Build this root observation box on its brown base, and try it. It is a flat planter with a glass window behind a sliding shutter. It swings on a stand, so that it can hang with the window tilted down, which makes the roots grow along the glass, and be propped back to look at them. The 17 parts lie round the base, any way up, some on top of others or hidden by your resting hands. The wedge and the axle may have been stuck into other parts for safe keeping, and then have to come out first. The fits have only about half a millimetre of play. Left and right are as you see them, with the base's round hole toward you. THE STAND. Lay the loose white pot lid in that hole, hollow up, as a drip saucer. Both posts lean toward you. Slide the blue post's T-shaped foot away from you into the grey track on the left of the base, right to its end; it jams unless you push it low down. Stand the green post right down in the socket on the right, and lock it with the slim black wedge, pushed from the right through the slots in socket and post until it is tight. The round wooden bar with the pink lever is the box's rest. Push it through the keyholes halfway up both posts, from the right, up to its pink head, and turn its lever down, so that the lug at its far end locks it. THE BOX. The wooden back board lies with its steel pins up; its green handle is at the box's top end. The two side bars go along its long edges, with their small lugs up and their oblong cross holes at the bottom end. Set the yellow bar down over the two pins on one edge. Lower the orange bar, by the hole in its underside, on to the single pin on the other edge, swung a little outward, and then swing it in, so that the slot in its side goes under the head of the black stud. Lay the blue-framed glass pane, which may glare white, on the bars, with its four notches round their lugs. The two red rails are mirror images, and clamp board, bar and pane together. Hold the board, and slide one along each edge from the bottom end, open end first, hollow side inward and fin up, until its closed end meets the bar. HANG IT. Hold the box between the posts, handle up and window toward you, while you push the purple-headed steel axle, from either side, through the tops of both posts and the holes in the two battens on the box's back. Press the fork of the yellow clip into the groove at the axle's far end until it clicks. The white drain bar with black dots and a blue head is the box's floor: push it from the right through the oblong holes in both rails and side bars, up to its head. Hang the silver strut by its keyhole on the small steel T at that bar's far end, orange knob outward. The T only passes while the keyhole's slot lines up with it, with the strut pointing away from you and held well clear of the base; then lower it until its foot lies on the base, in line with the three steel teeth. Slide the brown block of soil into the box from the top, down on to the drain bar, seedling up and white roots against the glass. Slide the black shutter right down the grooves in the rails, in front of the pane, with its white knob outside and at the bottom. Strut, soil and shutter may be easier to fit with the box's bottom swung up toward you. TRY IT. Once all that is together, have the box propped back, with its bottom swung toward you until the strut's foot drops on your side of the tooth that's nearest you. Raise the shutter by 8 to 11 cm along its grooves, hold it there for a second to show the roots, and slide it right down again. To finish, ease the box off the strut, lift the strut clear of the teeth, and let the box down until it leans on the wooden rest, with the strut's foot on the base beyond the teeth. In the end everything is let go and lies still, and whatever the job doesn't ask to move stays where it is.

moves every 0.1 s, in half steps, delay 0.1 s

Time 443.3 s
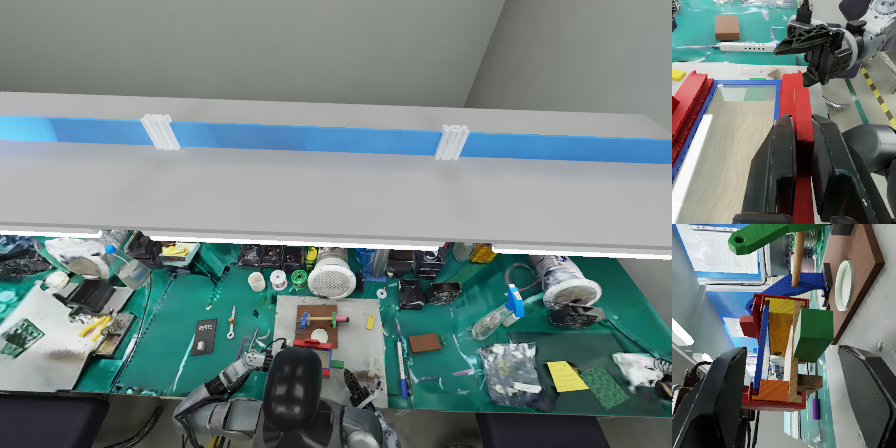C550 R513748299446500584500600500049e542719225 L484734295596526491492495400008e408717266

L506482501505500494492
L506482501505502494492
L504482504505502494492
L504482504505502492492
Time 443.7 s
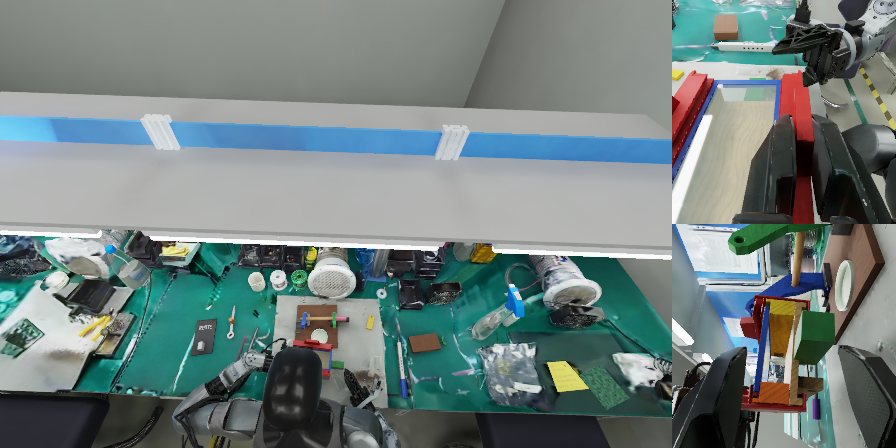C550 R513748299446500584500600500049e542719225 L484734295596526490491495401008e408717266

L504482504505500492492
L506482501505500492492
L506482501505500494492
L506482501505500494492
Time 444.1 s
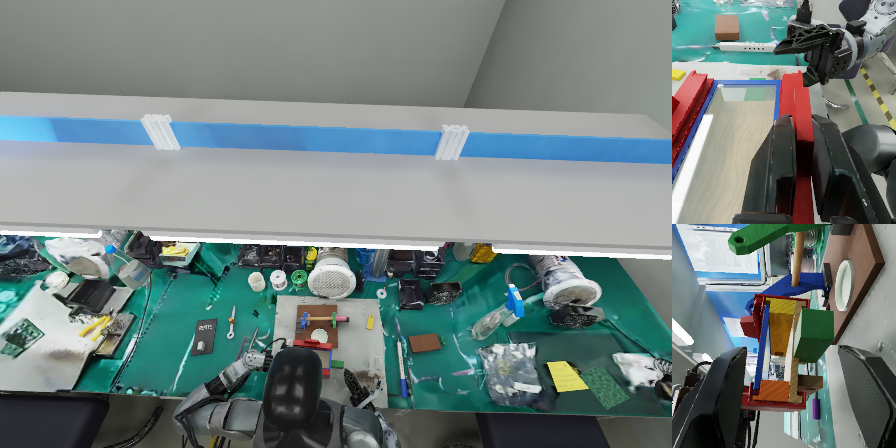C550 R513748299446500584500600500049e542719225 L484734295596526490492495400008e408717266

L506482499505502494492
L504482502505502494492
L504482502505502494492
R495506506498500502500 L504482502505500494492
R489510511494500503500 L504482504505500494492
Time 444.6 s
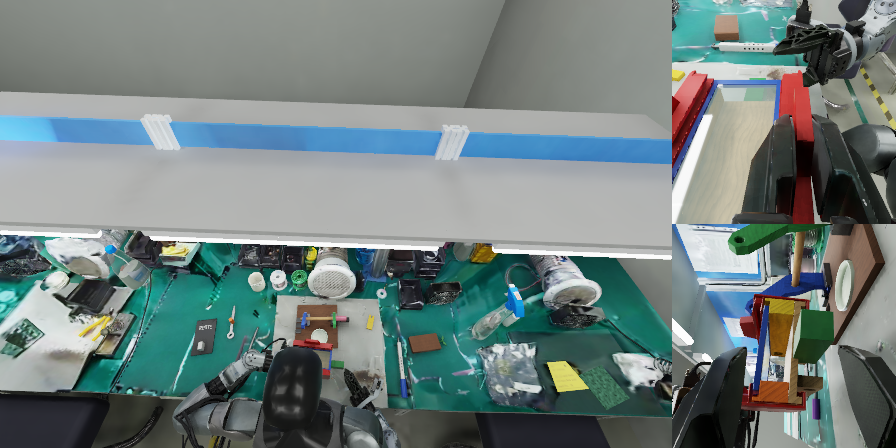C550 R513748299446500584499600500049e542719225 L484734295596526490491495400008e408717266

R487514515492500503500 L506482503505500494492
R487512513492500503500 L506482501505502492492
R491510513494502505500 L506482501505502492492
R491508513496502504500 L506482501505502492492
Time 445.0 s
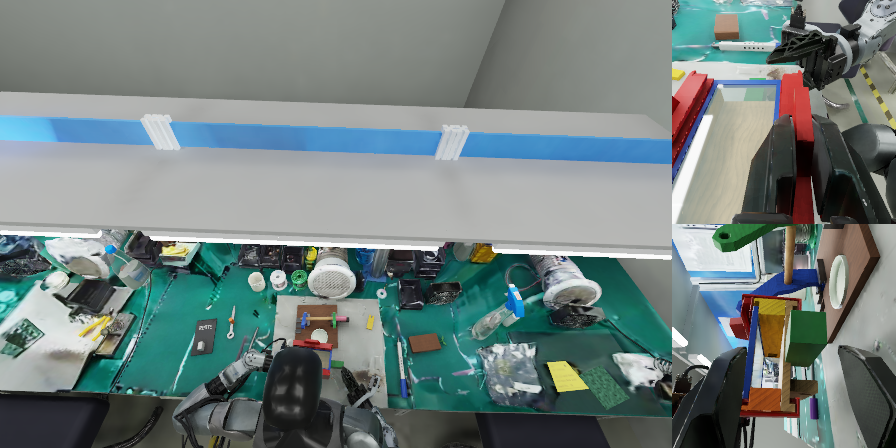C550 R510750301445503583499600496049e541721226 L484734295596526491492495400008e408717266

R491506513 L504482502505500494492
R491504513496502502500e482516504 L506482501505500494492
R493504513e480516502 L506482501505500494492
R495502512 L506482501505502492492
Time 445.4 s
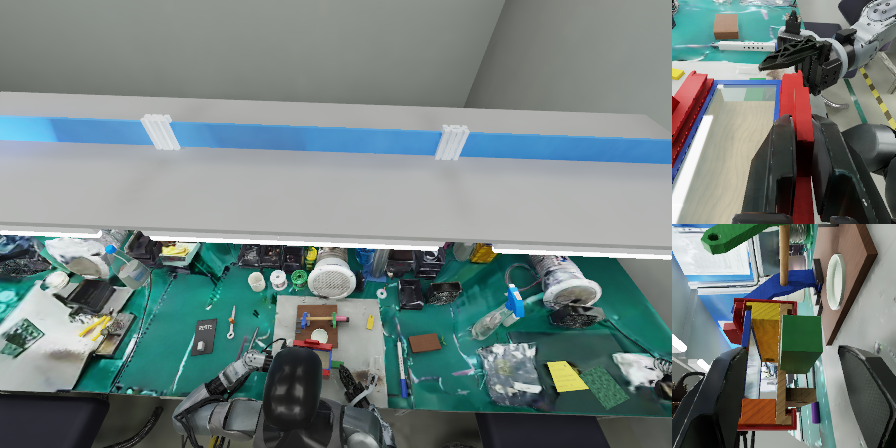C550 R509751302446503584497600494049e540723227 L484734295596526490491495401008e408717266

R495502510 L506482501505502492492
R495502510498500500500 L504482504505500492492
R497502508 L504482504507502493492
R497500508 L504482504507502493492
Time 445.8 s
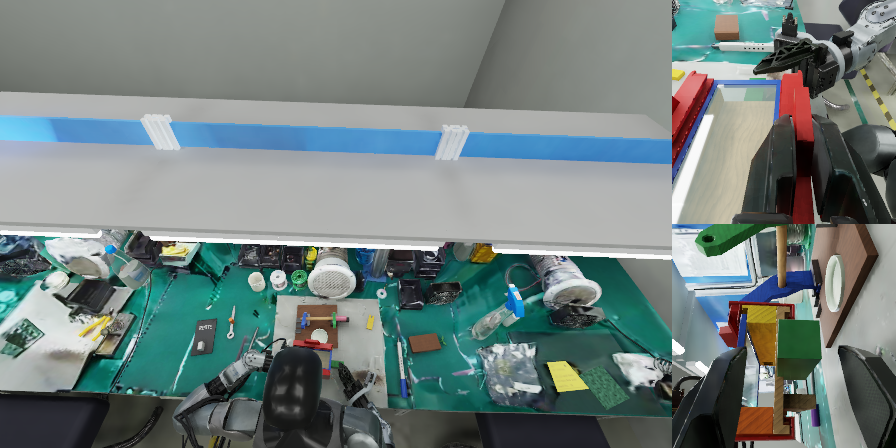C550 R508751304446505584498600493049e538724227 L484734295596526491492495400008e408717266

R497498510 L504482504505502494492
R495498510 L504482502505500494492
R495498510e482514506 L506482501505500494492
R495498510e482514506 L506482501505500494492
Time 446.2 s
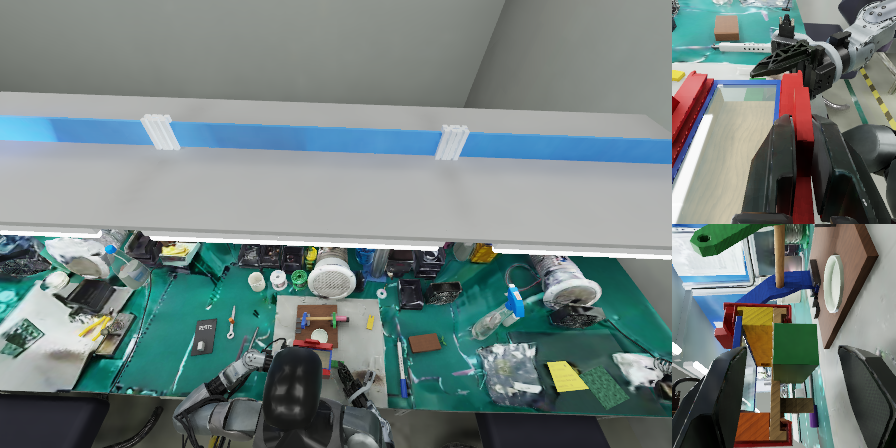C550 R507751305445505584498600493049e538725228 L484734295596526490491495401008e408717266

R497500512 L506482501505502494492
R497502510 L504482504505502494492
R495500510 L504482504505500494492
R497500510 L504484504505500492492
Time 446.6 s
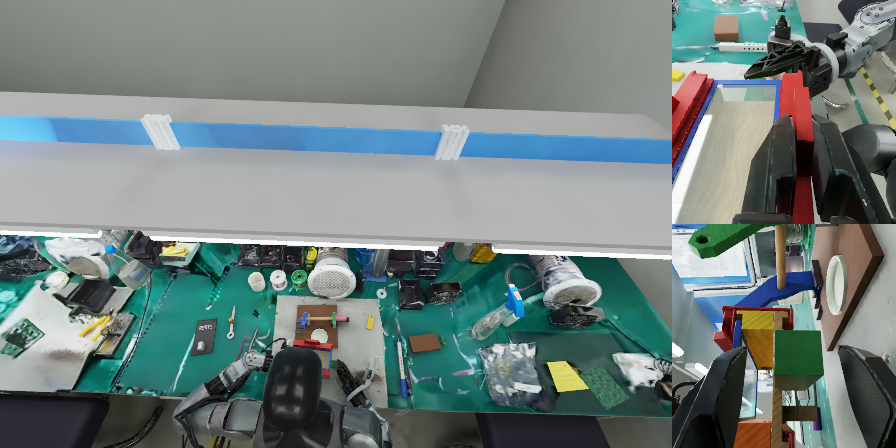C550 R506751306445505584497600493049e536726229 L484734295596526490491495401008e408717266

R497500508 L504484504505500492492
R497500506 L504482504505500494492
R498500504 L506484501505502494492
R498498504 L506484501505502494492
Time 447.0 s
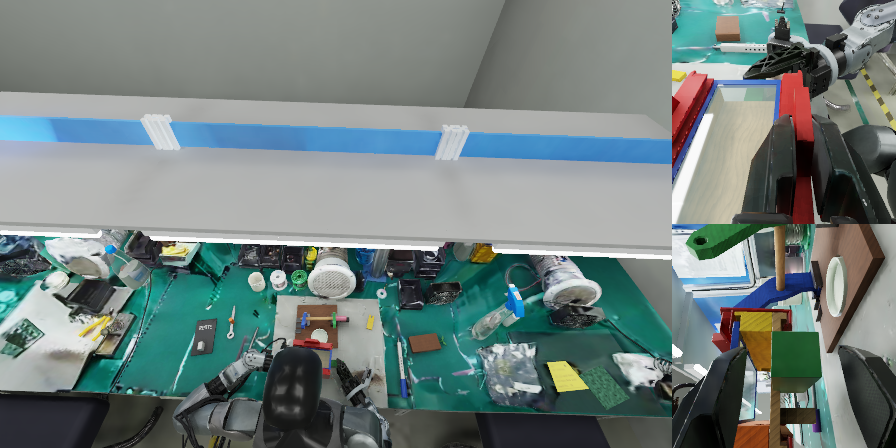C550 R506751307445505584497600492049e536727229 L484734295596526491492495400008e408717266

R498498502 L506482501505500494492
R498498502 L504484502505500494492
R498498504 L504484502505500494492
R498498504 L504482502505502494492
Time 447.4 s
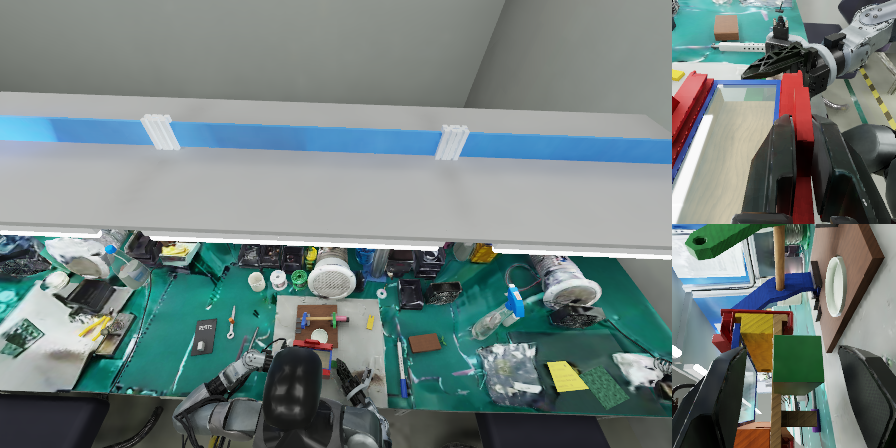C550 R506752307445505584498600492049e536727229 L484734295596526490491495401008e408717266

R498498502 L504482502505500494492
R498498504 L504482504505500494492
R498498504 L506482503505500494492
R498498502 L506482501505502492492
R498498504 L506482501505502492492
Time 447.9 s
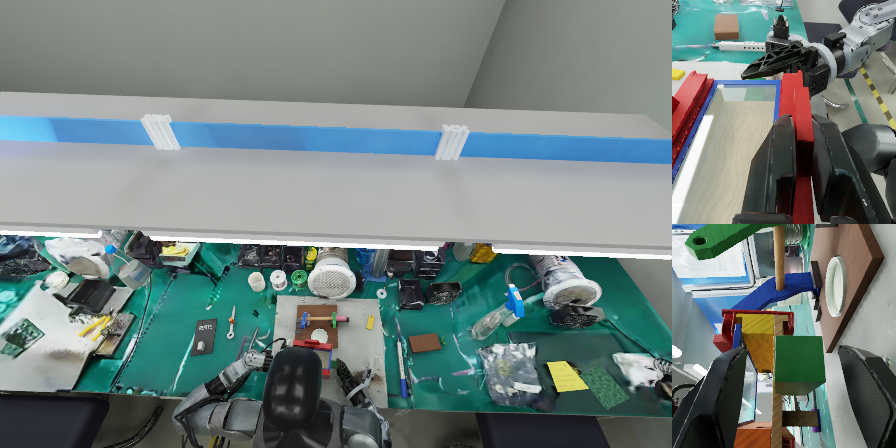C550 R506752307445505584498600492049e536727229 L484734295596526490492495400008e408717266

R498498504502500502460 L506482501505502492492
R498498502502500502460 L506482501505500494492
R498498502502500502464 L506482501507500493492
R498498502500500500480 L506482501507502493492
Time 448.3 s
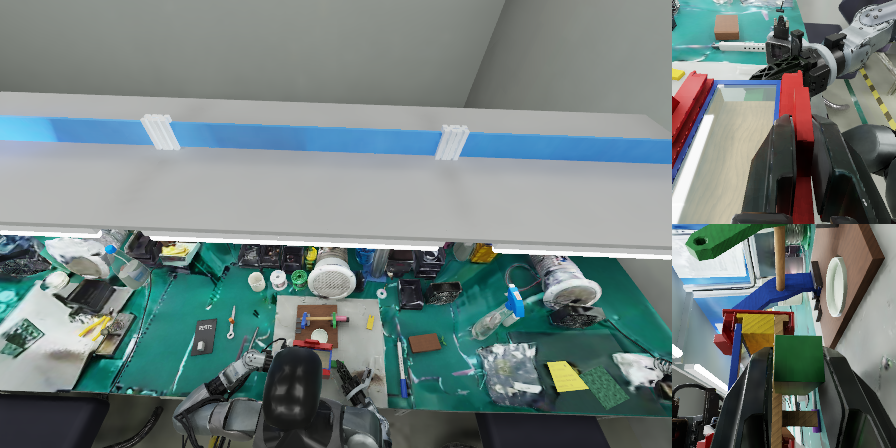C550 R506752307446505584497600493020e536727229 L484734295596526491492495400008e408717266

R496498502500500500480 L504482502505502494492
R496498502500500500480 L504482502505502494492
R498498502 L504482504505500494492
R498498502 L506482503505500494492
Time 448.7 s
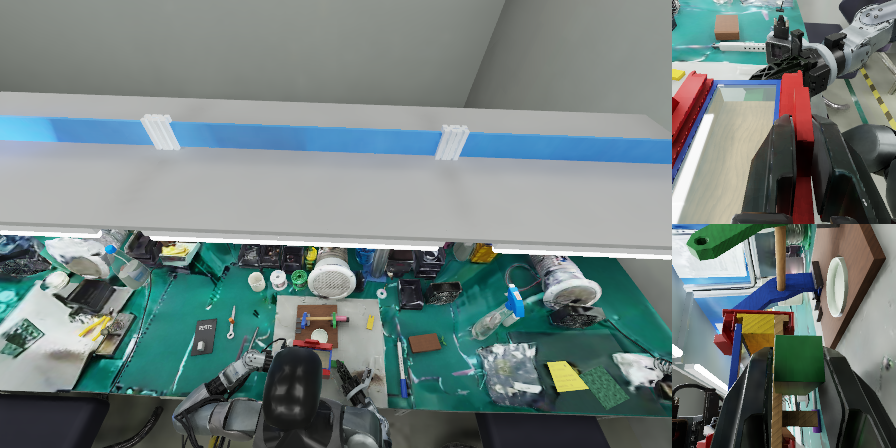C550 R506751307446505584497600493021e536727229 L484734295596526491492495400008e408717266

L506482501505502494492
L506482501505502494492
L504482502505502494492
L504482502505500492492
L504482502505500492492
L506482501505500494492
L506482503507502493492
L506482501505502494492
L506482501505502494492
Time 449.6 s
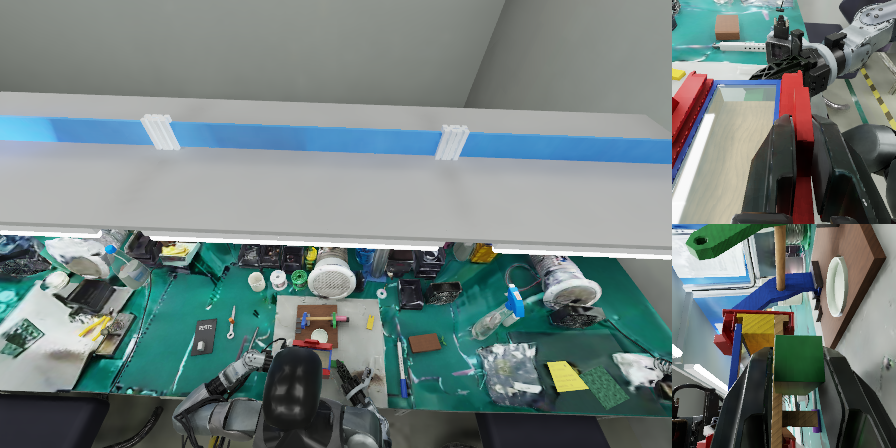C550 R506751307445505584497600493021e536727229 L484734295596526491492495400008e408717266

L506484501505502494492
L506482501505502494492
R498498500 L506482501505502492520
R498496500 L506484501505500492520
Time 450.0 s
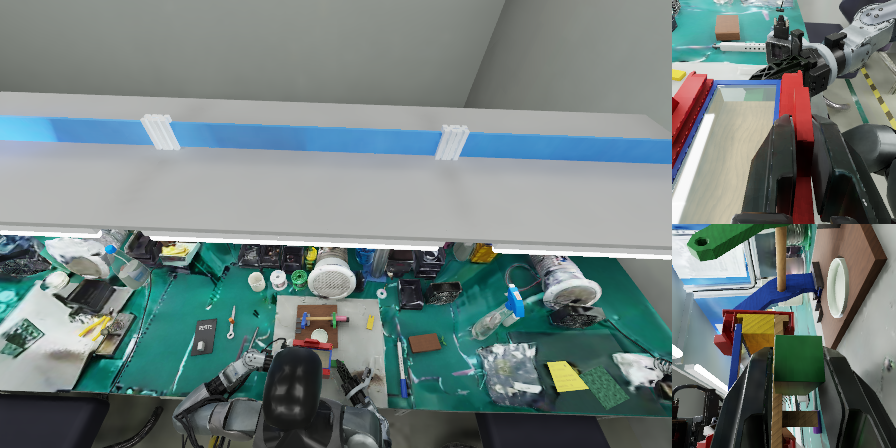C550 R506752307446506584498600492021e536727229 L484734295596526491492496400010e408717266

R500486502 L504488502504500496515
R498476502508500505490 L502494502
R498476502507500507490 L502494500
R500476502507500507490 L500494502
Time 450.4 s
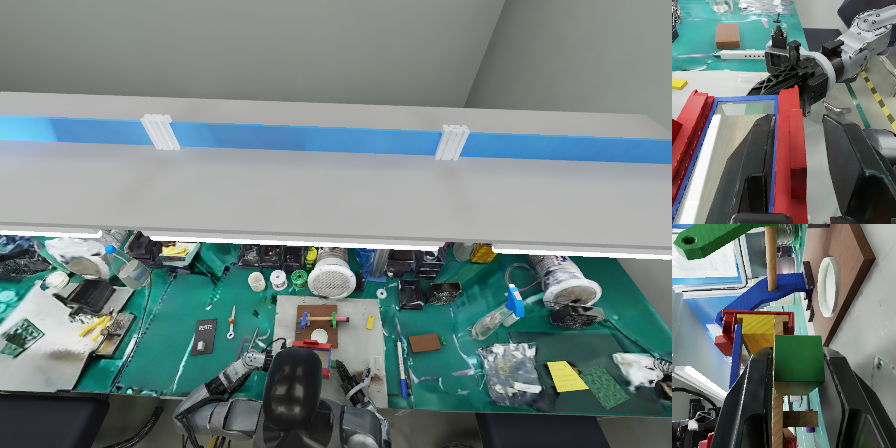C550 R506753307446509583500599490021e536727229 L485733295597524490491497400027e408717266

R500474502507500507490 L500494502
R502476502506500505490e490502497 L500494502
R502478502506500505490e488502497 L500494502
R502480502506500505490 L500494502
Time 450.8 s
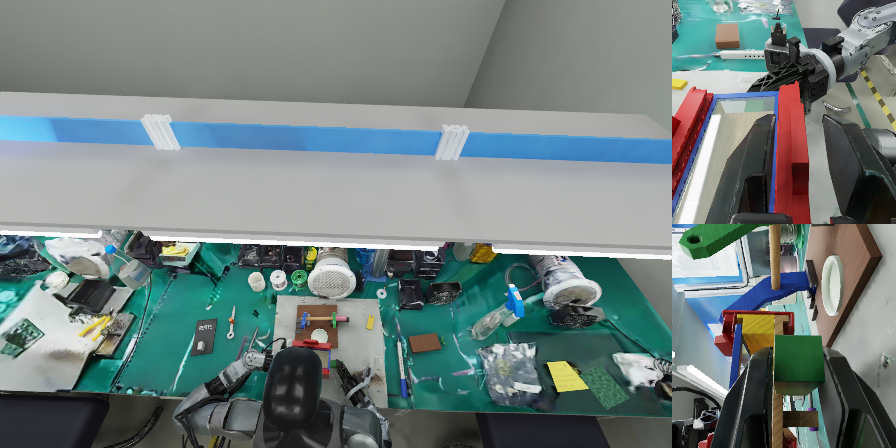C550 R506751307446508583499599490021e535727229 L485733295597524490491497400027e408717266

R500486498506500503490 L502494502
R498486500506500503490 L502494502
R500484502506500503490 L502496500
R500482502508500503490 L500496502
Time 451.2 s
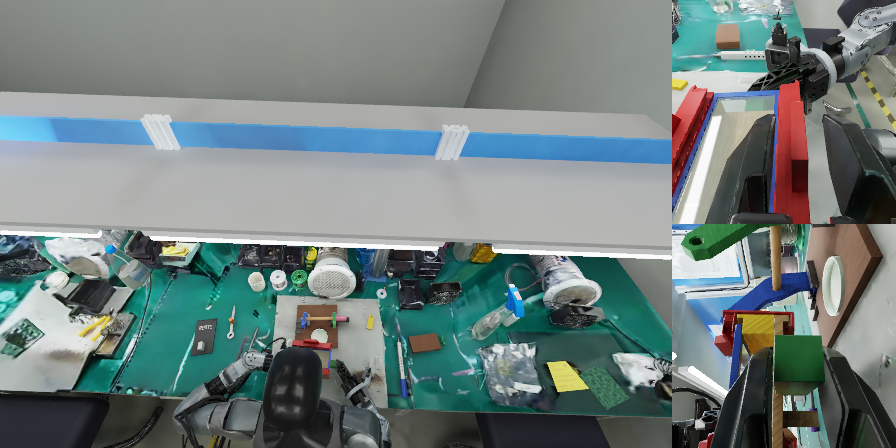C550 R506751307445508583499599489021e534727228 L485732295597524490491497400027e408717266

R500484502508500505490 L500496502
R500484502508500505490
R500484502506500505490
R500486500506500503490
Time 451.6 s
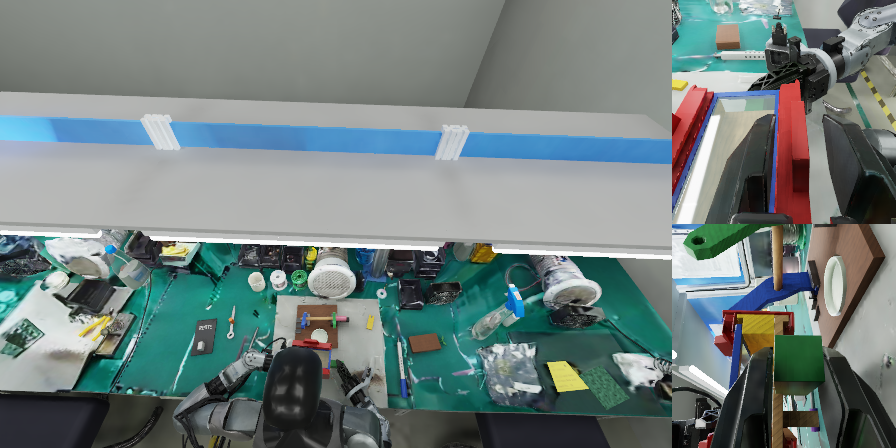C550 R506751307445508583499599490021e534727228 L485732295597524490491497400027e408717266

R500486502506500503490
R500484502506500505490
R500484502506500505490
R500484502506500505490
R500484502506500505490 L480494502500500500515
R500484502506500505490 L458490504500500500515
R500484502506500505490 L442486505500500498508
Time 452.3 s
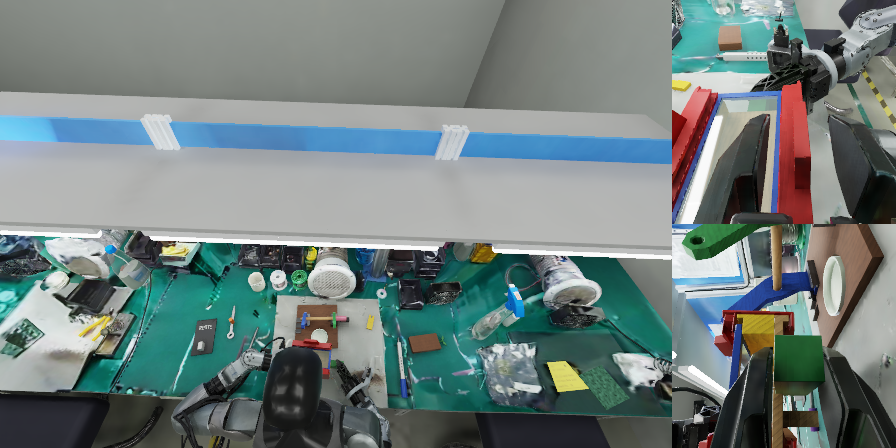C550 R506751307445508583499599490021e534727228 L483732295597524491491497400037e407715265

R500484502506500505490 L441480509
R500486502506502503490 L451484512503480490500
R500490502 L461490513505458484500
R506482495510496495490 L465494515504444480500
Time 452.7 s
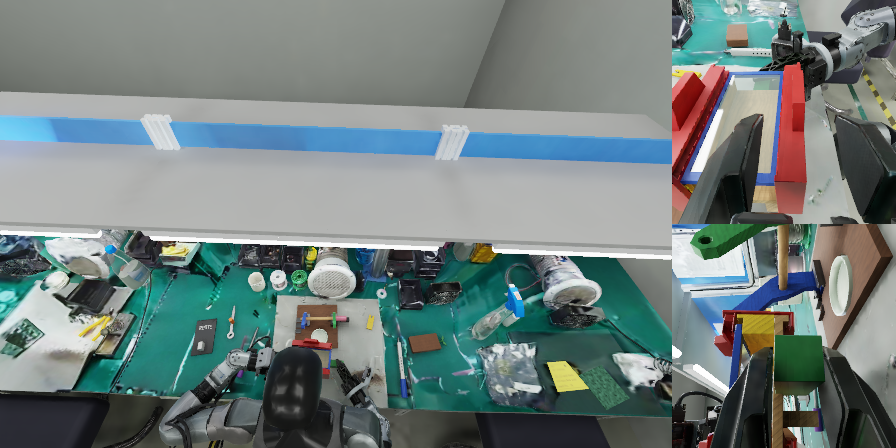C550 R506750307445506584498600492021e535727228 L473730296598520497498495400041e405710258

R513476489517490488490 L465494515507442483500
R515472485519488484490 L461498513497444490500
R513476485519488484490e512490495 L459502510490444495500
R515478485521488484490e512490495 L453508508480448502500
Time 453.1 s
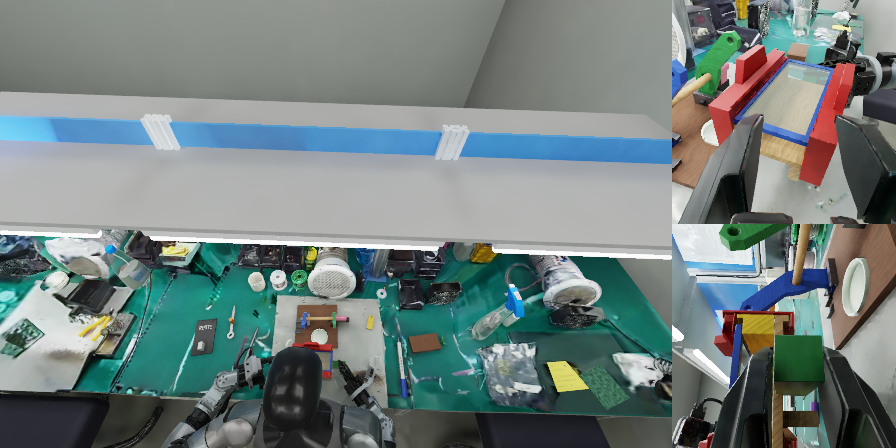C550 R508746305441502581504600500021e537725228 L466730298594511532533491406041e408708242

R517480482521488482490 L446512505472448506500
R520484480522486480490 L440522501467452513500
R524482480526484478490 L436528500464454519500
R526484480528484475490 L430538498464460527500e507432485
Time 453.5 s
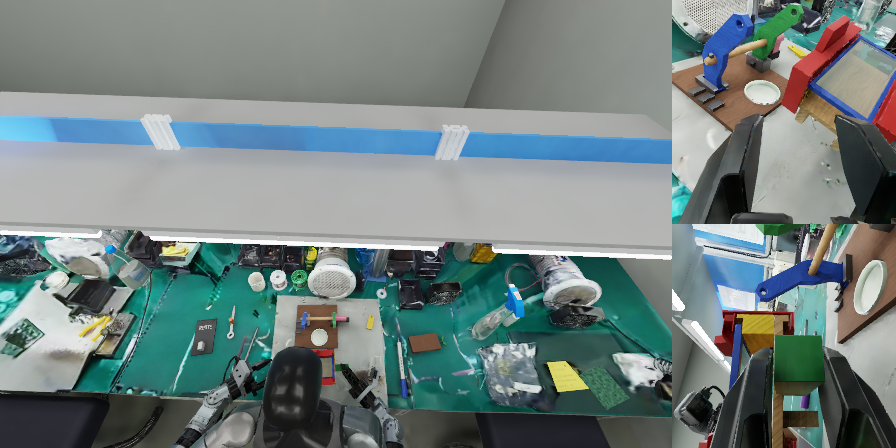C550 R510742302434498575513598514021e540723228 L456733298579524557561479424041e412700232

R530486479530484473490 L423546495463460531500e505436494
R528490479528486475490 L417556493465460535500
R528492479528486475490 L413562490467460537500
R528494481526488476490 L408572486471458539500
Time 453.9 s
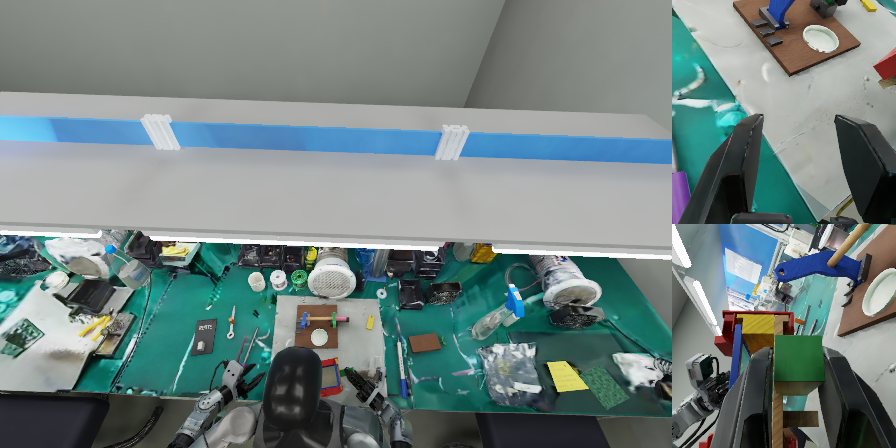C550 R514739298425495566522592532021e545720228 L443741298557550566581479446041e413690231

R530494481526488476490 L404578482473454538500
R523498488517494482490 L404586480477450536500
R516502497507498489490 L406592478479448536500
R510502501501502494490 L438564479486464523500
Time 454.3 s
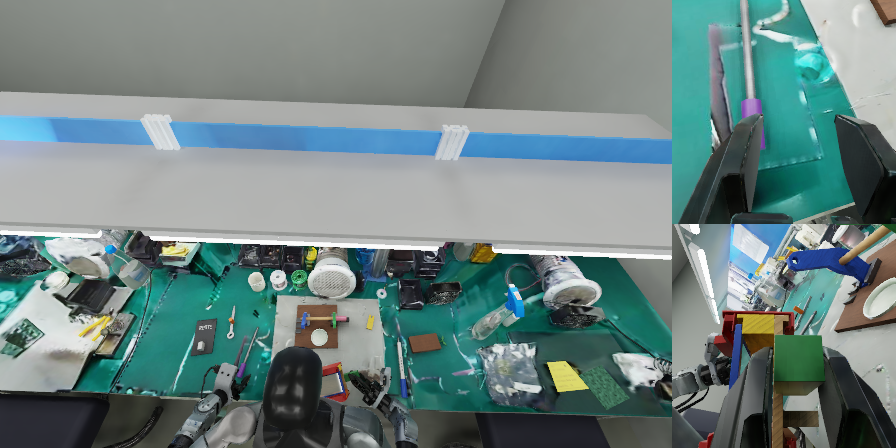C550 R517737295420494560528585545021e547718228 L428753297525567570596493472041e413691230

R510504501 L470538479489484511500
R510504501 L488516481492496505500
R508504501 L493510487494498503500
R508504501 L497506488
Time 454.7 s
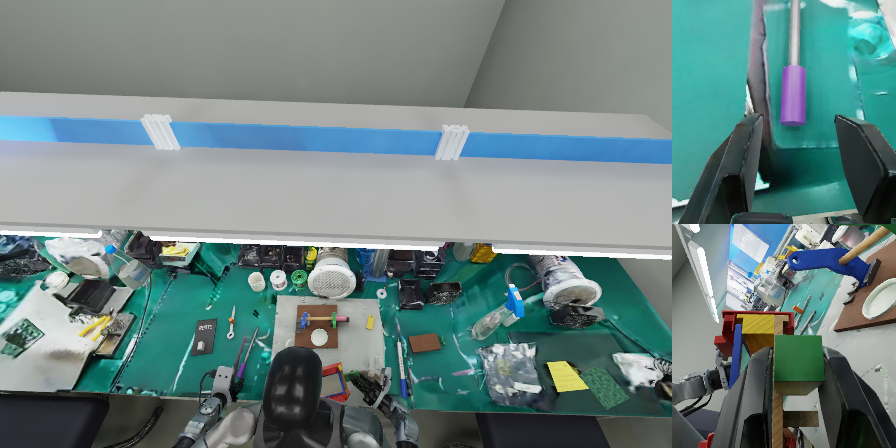C550 R517737295420494560528584546021e547718228 L422759296513571569599498484041e413695230

R508504501 L497506488
R508504501 L497506490
R508504501 L497506490
R508504501 L497506490
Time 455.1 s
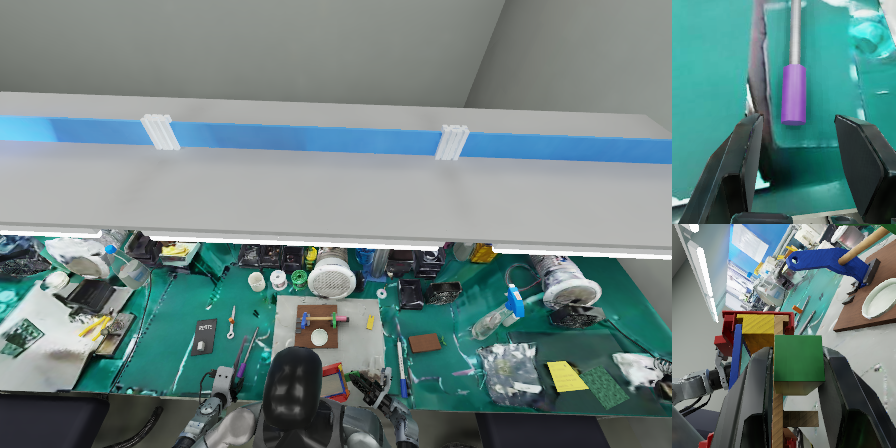C550 R517737295420495560529584546021e547718228 L422759296513571569599498484041e413695230

R506502501 L497506490
R504502500 L497506490
L497506490
L497506490
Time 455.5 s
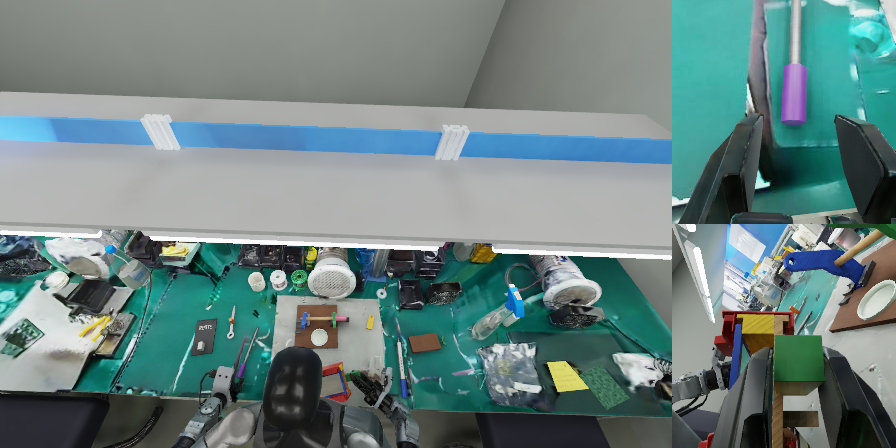C550 R518738295421496561530584546021e547718228 L422759296513571569599498484041e413694230

L497506490
L497504492
L497502494
L497502494
L498502496
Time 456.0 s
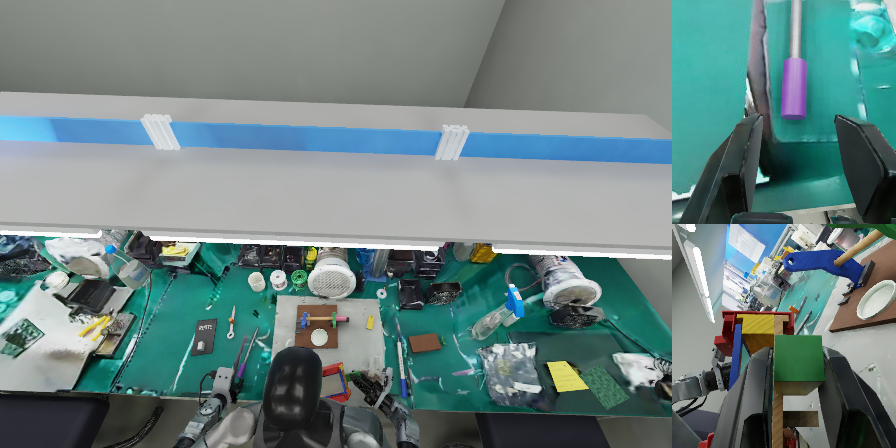C550 R518738295421496561530584545021e547718228 L422760295512572568599498484041e413694230

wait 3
L498506504
L501512508
L501514514500502498500
L501514512
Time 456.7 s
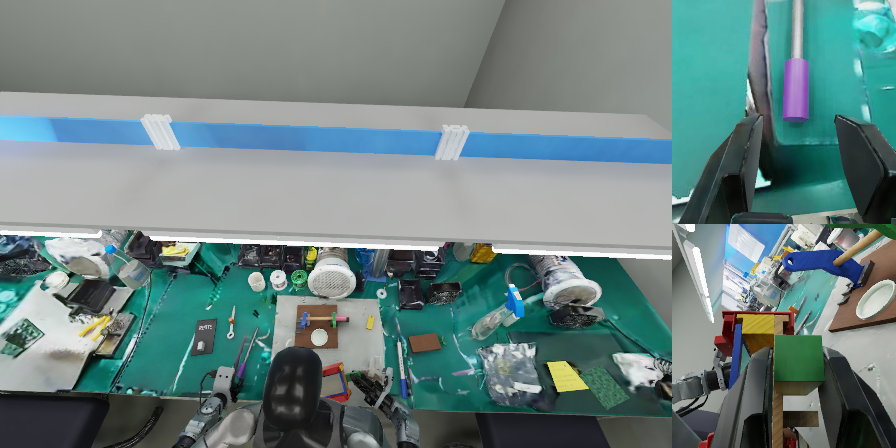C550 R518738295421496561530584545021e547718228 L422761296512572568599499484041e413696231

L501514510
L503512508
L503512508498500496500
L501510508
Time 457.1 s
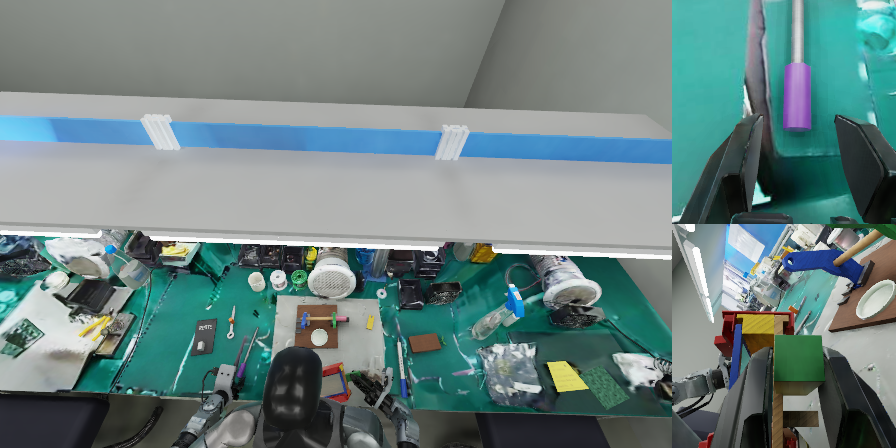C550 R518738295421496561530584545021e547718228 L422763298513572568598498483041e412698232

L501510508
L503508508
L503506508
L501506506
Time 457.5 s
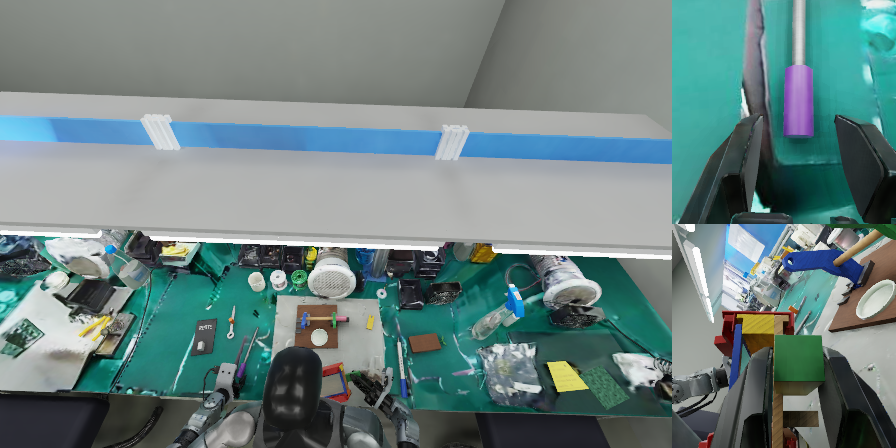C550 R518738295421496561530584545021e547718228 L422765299514573567598497483041e411700234

L501504506
L501504506
L503504508
L503506508
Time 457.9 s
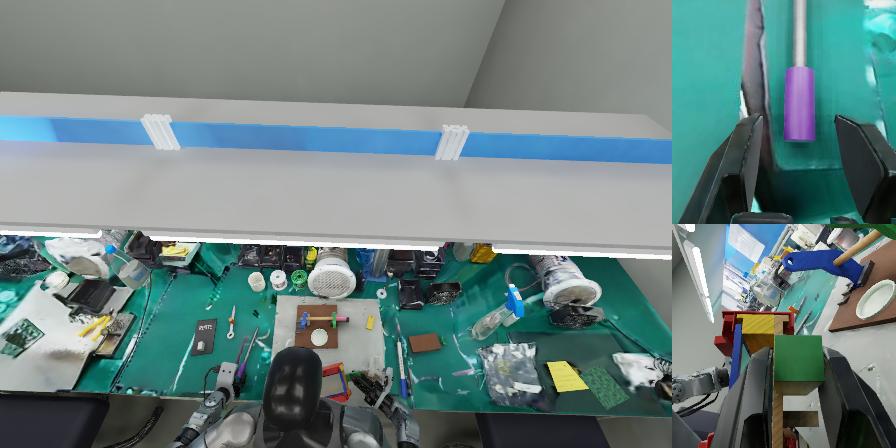C550 R518738295421496561530584545021e547718228 L422766300514573567598497483041e410701234

L503506508
L501506506
L501504506
L503504508
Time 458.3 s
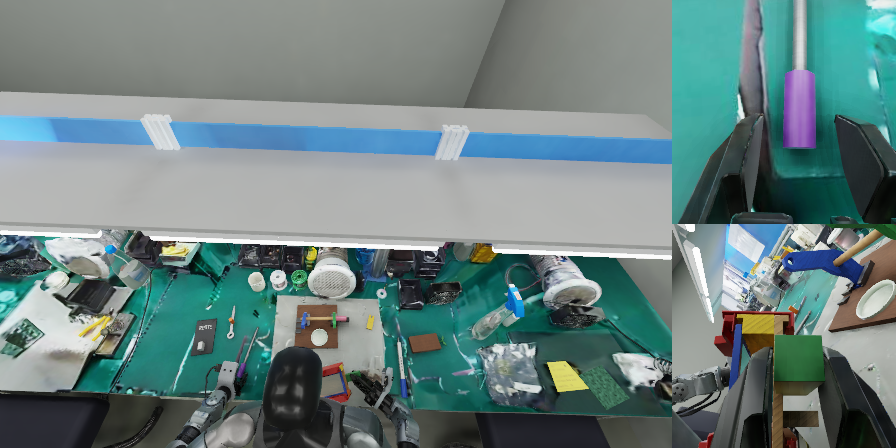C550 R518738295421496561530584545021e547718228 L423767301514573567598497483041e410702235

L503504508
L503504506
hold
hold
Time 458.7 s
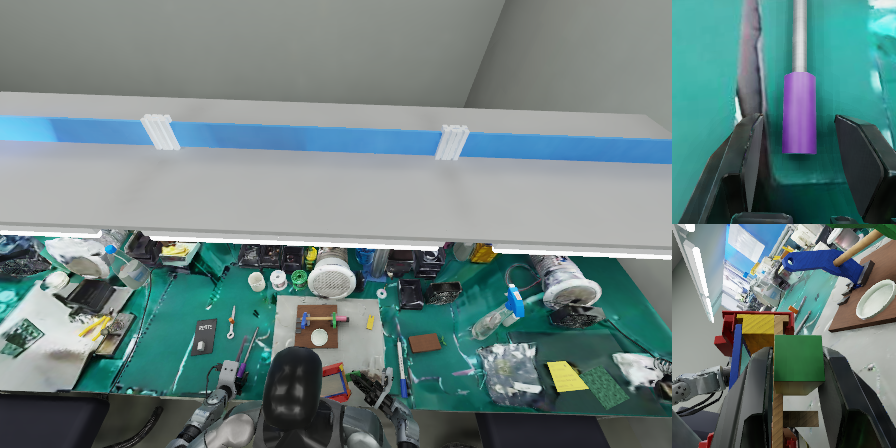C550 R518738295421496561530584545021e547718228 L423767301514573567598497483041e410703236

L500498504
L500498504
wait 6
L498498502500500500460
L498500502500500500460
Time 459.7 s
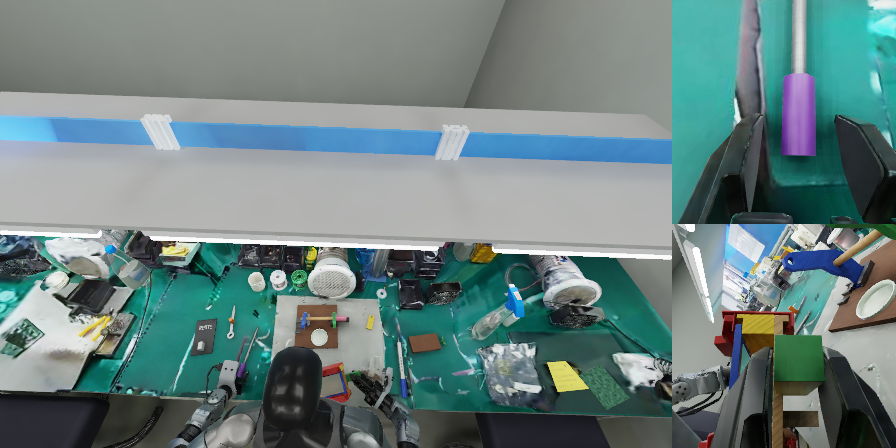C550 R518738295421496561530584545021e547718228 L423767302514573567598496483041e410703236

L498500500500500500473
L500500500500500500483
L500500498500500500483
L500500498500500500483
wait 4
R494490505504496496490 L500480498
R491480507509494491490 L500460500
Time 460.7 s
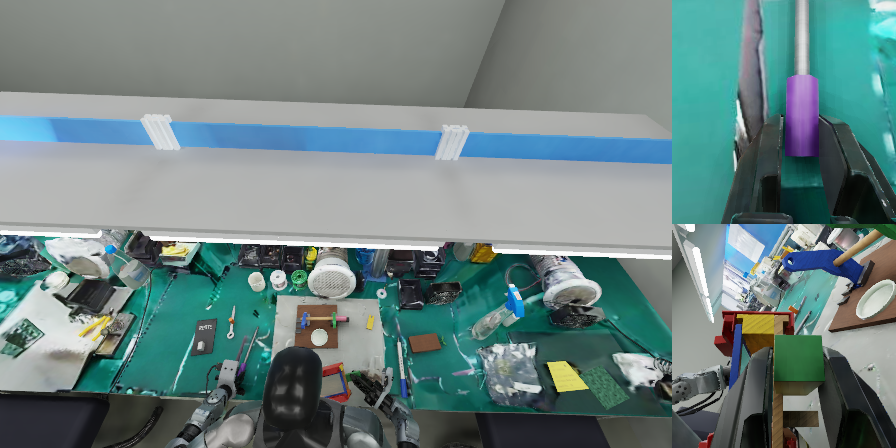C550 R518738295421496561531584546021e547718228 L422767302514573567599497483018e410703236

R487472509513492489490 L502444504
R485468511513492489490 L503438512
R485468511515490487490 L503438516520516496490
R485466511515490489490 L506440520536530495490
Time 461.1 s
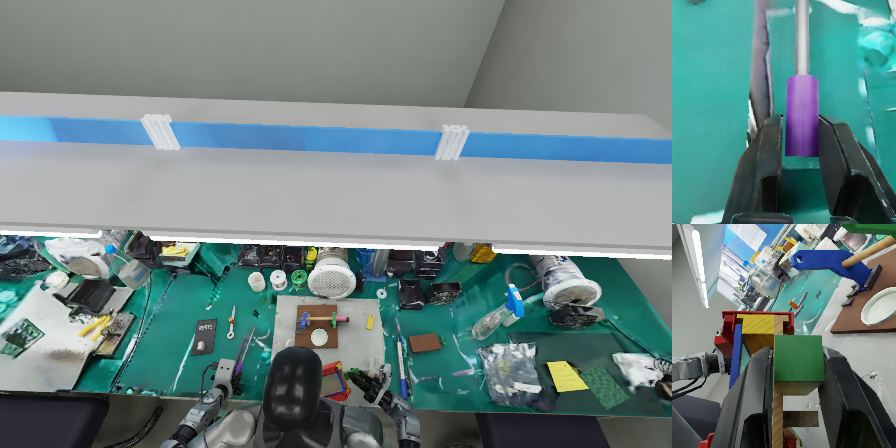C550 R516734296418499557534578552021e549717228 L422759301514573566598496483018e410697234

R485466513515490487490 L502442520548542500490
R483468514517490486490 L501448512549544504490
R481468514519490486490 L503454512549546508490
R483470516519490484490 L505460512549544510490
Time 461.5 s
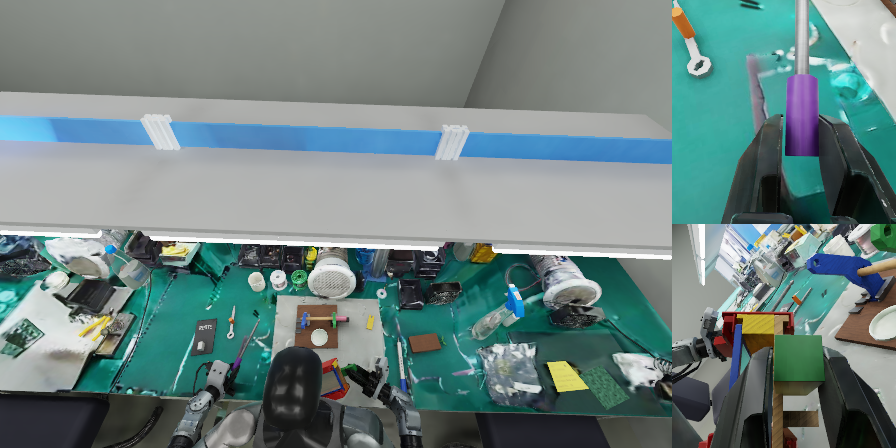C550 R513729298414501551537570561021e552716231 L422750303531554578592502462018e413698230

R483472516519490482490 L503470514547544514490
R481474516519488482490 L503476516546542518490
R479474518521488482490 L502484524542542522490
R479476518522488480490 L503488530540540525490
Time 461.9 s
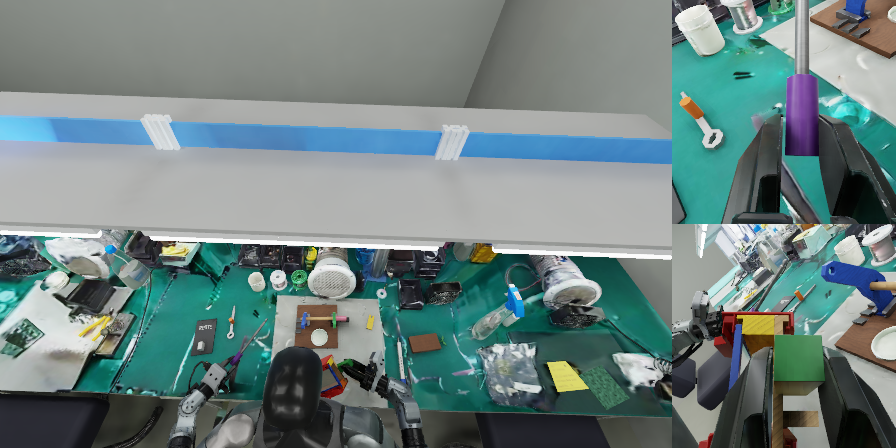C550 R510725300410506544539559571021e555716235 L423744307549534580579523443018e414707232

R482478520522488480490 L503494540537540529490
R482482520522488478490 L506496548535540533490
R484488521522490478490 L509498555529540538490
R482490520522490478490 L511498561526538542490
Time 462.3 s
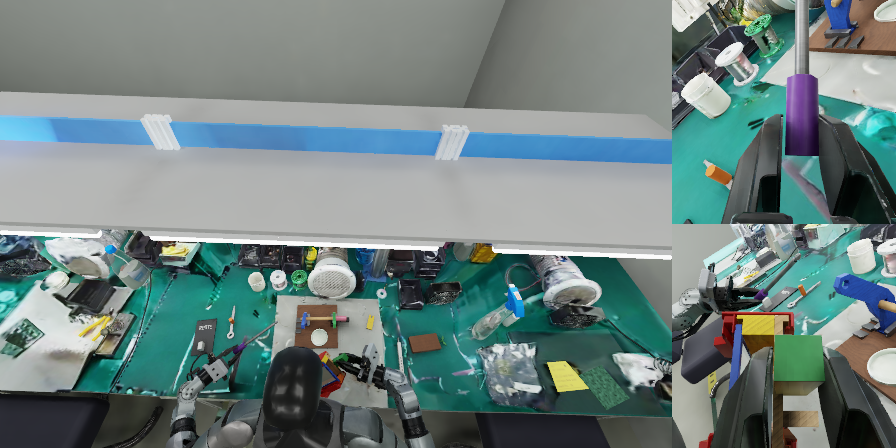C550 R507721302408511537538547580021e558715241 L424743314561525575560547435018e412717241

R482492520522490478490 L517492561518538547490
R482492522524488478490 L523486562512536549490
R484494523524488478490 L533470553504536550490
R484494523524490478490 L536460547498532550490
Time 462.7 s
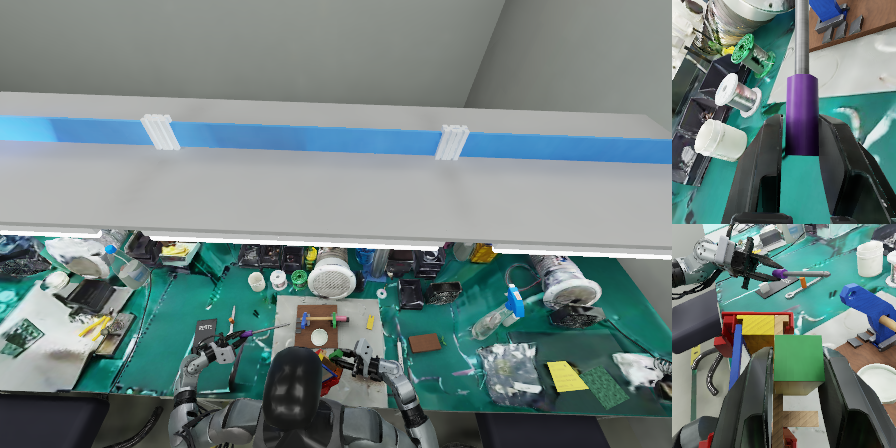C550 R502719305406520529534529589021e561714249 L428741327570537560523569431018e408718257

R484496523522492478490 L526470526497520532490
R484496523524492478490 L513482513499508514490
R484496527524490478490 L505492506
R484498527524490478490e508478547 L503488508
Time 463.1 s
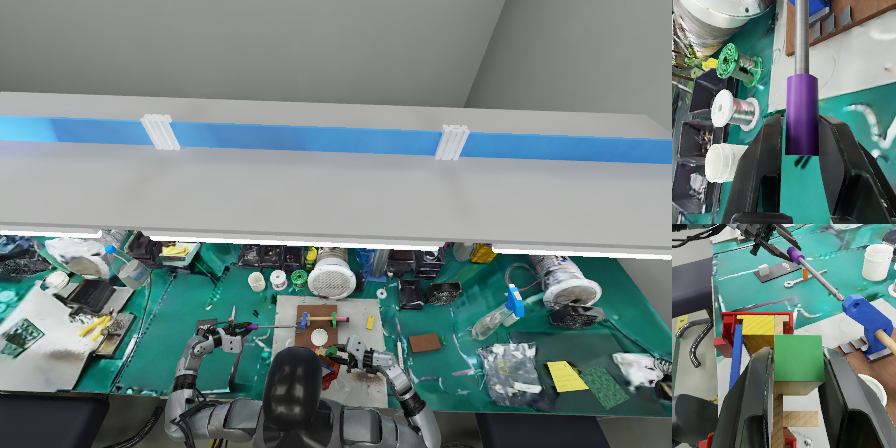C550 R499719307407529523528514595021e562713257 L432738330569551551503569428018e406713262

R484498529524492478490 L501488508
R487498531524494480490 L501488508
R485494531527492482490 L501486508
R487496533526492480490 L501486508
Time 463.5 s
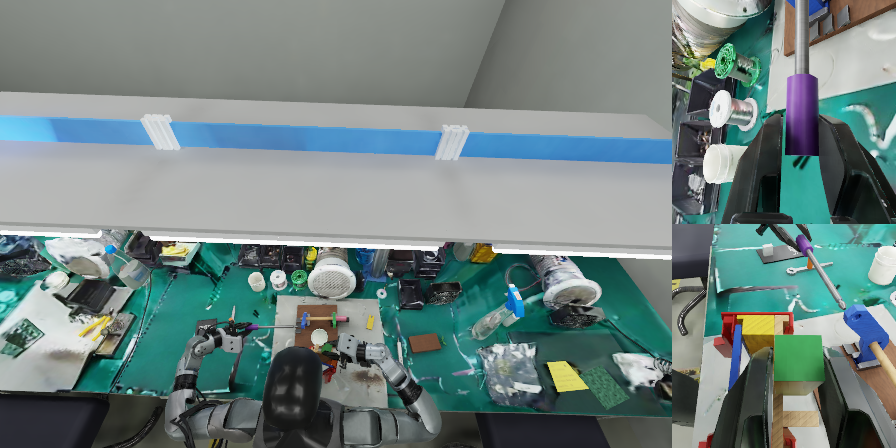C550 R495719309409538518519500598021e563709265 L432738330569551551502569427018e406713263

R489496533524494480490 L501486508
R489496531525496482490 L501486508
R489496531525496482490 L501486508
R489494533525494482490 L501488508
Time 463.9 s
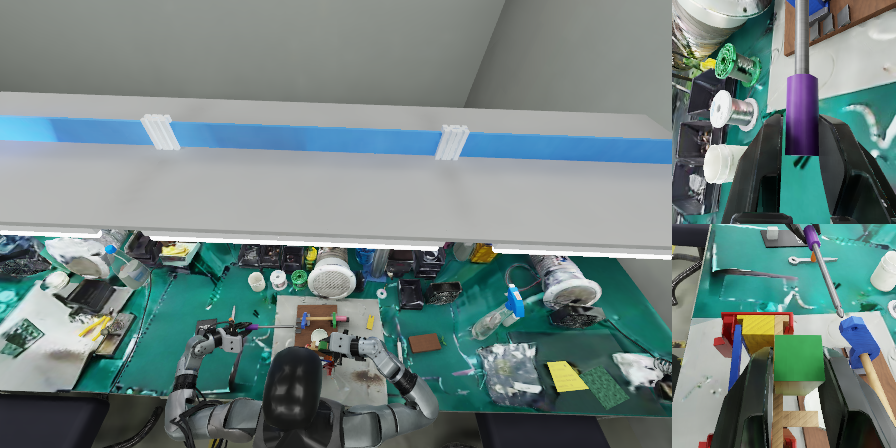C550 R492719311413546515510488599021e562707272 L432738330569552551502569428018e406713263

R489492533525494484490 L501490506
R489494535525496484490 L498494504
R489492535527496484490 L498494502
R487490537527496484490 L498494502
